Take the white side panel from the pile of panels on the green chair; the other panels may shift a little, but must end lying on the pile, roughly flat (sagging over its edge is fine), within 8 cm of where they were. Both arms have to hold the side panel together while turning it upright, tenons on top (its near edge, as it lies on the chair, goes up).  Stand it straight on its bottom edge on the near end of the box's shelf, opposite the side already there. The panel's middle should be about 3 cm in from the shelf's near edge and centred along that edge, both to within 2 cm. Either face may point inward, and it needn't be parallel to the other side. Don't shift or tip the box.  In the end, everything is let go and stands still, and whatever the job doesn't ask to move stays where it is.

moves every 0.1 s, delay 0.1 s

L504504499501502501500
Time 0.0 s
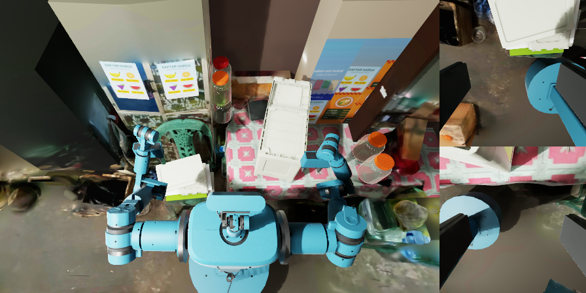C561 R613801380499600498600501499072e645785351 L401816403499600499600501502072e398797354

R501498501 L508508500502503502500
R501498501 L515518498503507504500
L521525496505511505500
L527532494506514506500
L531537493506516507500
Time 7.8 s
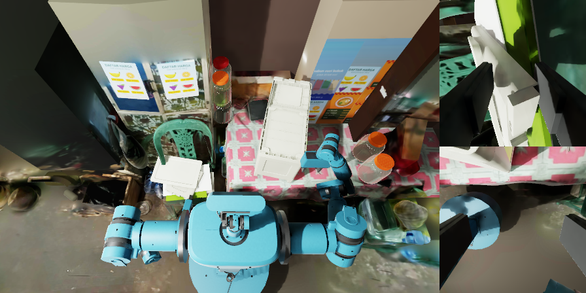C561 R613801380499600498600501499072e645785351 L442921383513542590484590460033e399825299

L500500500500500500469e503501495
L499500500500499500469
hold
hold
hold
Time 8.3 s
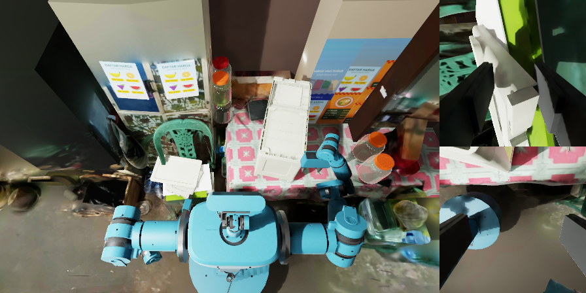C561 R613801380499600498600501499072e645785351 L442921384513541590484591461032e399825298

hold
hold
L500496495500499500490
L499492491500497500490
Re517489498 L498486482500493500490
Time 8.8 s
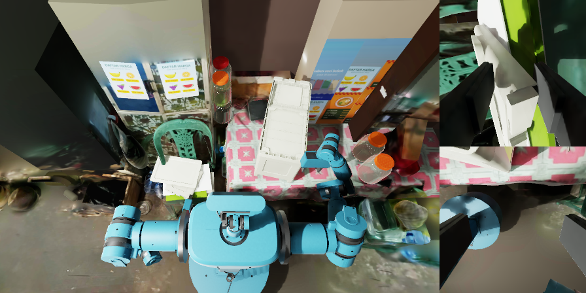C561 R613801380499600498600501499072e645784351 L442919383511541590484591461032e398825295

Re522485497 L498481476500491500490
R504500500 L498477474500492500490
L498473476500493499490
R492502498e512490499 L501472479500495499473
R485503497e510489501 L503472481500496500474
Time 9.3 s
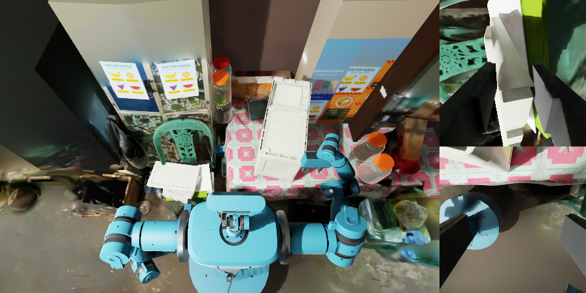C561 R612801380499600498600501499072e648782351 L442907371499541591489591459027e397824275

R475505494500501501500 L506479474500492501475
R461507491501501503500 L509486465500488501476
R449510489501501504500 L515494456500486499476e535497477
R443511488501501503500 L516499450500486499477e539497482
R442511487500501503500 L524500452500494499490
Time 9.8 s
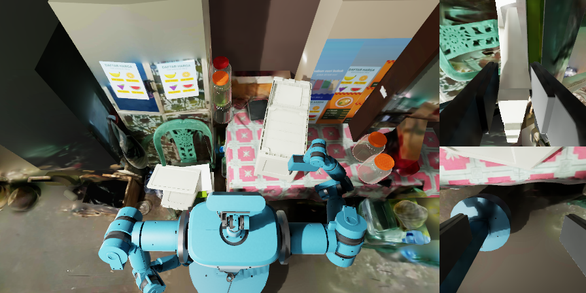C561 R593804377496600500600504496072e640784354 L445898354481540590495591458024e406822260

R440512486500501504500e466507507 L530501453499501499490
R441515489501501506500e469511501 L534501456499509500490
R444518492502502507500 L538500458499514500490
R445524496503505510500 L533492463499513500490
R446528501504506513500 L526484468500511499490
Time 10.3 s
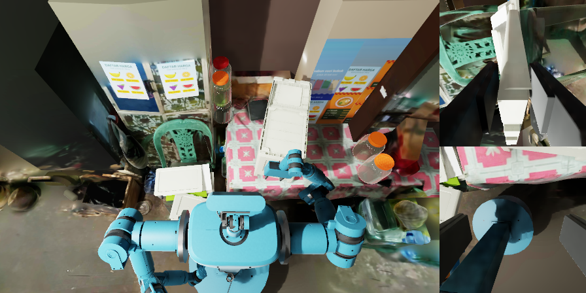C561 R562812373484599505598516491072e622792353 L462898330490541591491590458024e413819251

R449532504505508515500 L515470477500507499490
R450534506505509517500e495536457 L506457486501503500490
R451536506505508518500e494537451 L503457499502501499490
R450536505505508518500 L503460511503502499490e491488479
R450536505505508517500 L503465526505503498490e494494490
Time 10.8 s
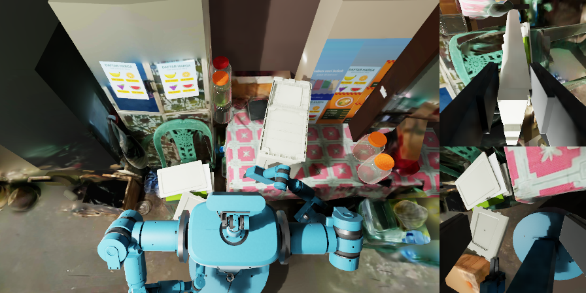C561 R534827379457587522585548479072e615808333 L469880324500540592488591461024e405814240

R449536505505508517500 L502470534506502498490
R450536505505508518500 L503471540507503498490
R451536504505508517500e483518446 L505473540507504498490
R455532502506508518500e480514447 L505472542507503498490
R459527501506508518500 L505471541507503498490e500506512
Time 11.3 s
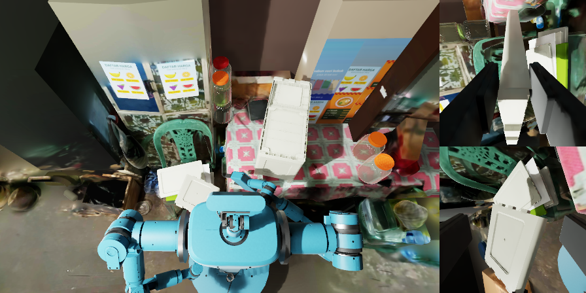C561 R507843386437565542560576474072e607820306 L471864342507529595490595472024e401815243

R471520499505508518500 L504471541507503498490e500506512
R479511497505507519500 L503472541507503498490
R488506497506508518500 L505473539506503498490
R493502496506508518500 L504474537506503498490
R494500495506508519500 L502480528505502498490
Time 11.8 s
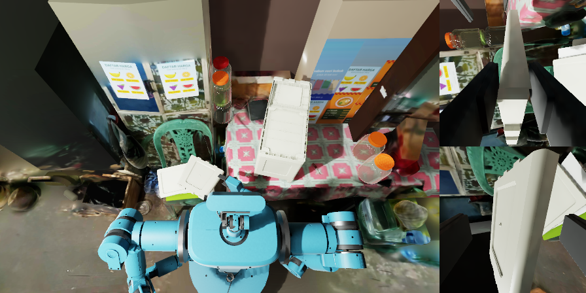C561 R496849388429535560528594478072e596822283 L474849363514517597492598484024e401819251

R495499496506508519500 L501487518503501499490
R491499499505507517500 L501494508e505500499
R488499502505506514500 L500499502e505498494
R482497507504504510500
R478497510502502506500
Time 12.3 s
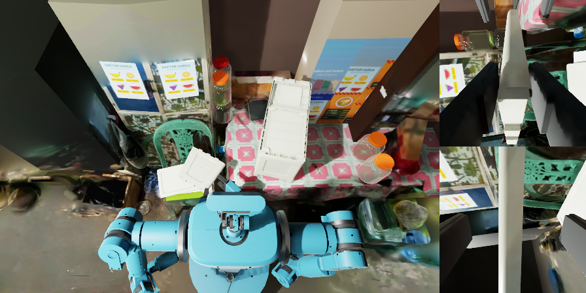C561 R491850388432509573498599485072e583820273 L475845370516513598493599488024e401820255

R478495512502500504500
R479496511
R486496510
R491496507
R497497503
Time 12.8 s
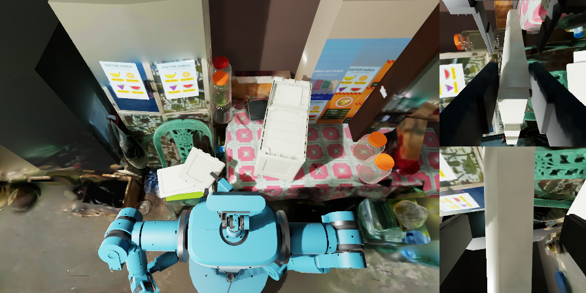C561 R480850393433506574494599486072e573818279 L475845370516513598493599488024e402820255

R501496501 Le503499495
R503497501 Le503499496
R502497501
R502497501
R503498501
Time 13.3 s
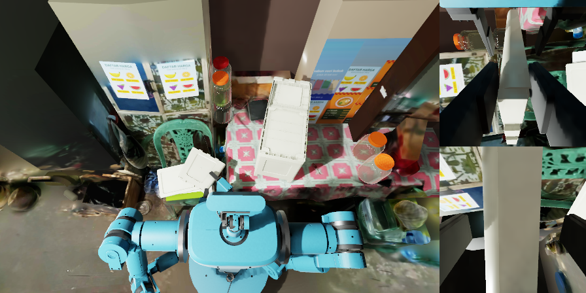C561 R480850394433506574494599486072e572817280 L475845370516514598493599487024e402820254

R502499500
hold
hold
hold
hold
R500500500500500501460
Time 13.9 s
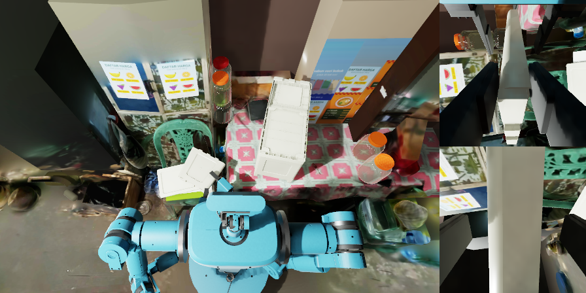C561 R480849394432505574493599487072e573818280 L475845370516513598493599488024e402820254

R500500500500500501460
R500500500500500500460
R500500500500501500460
R500500500500500500471
R500500500500500500477
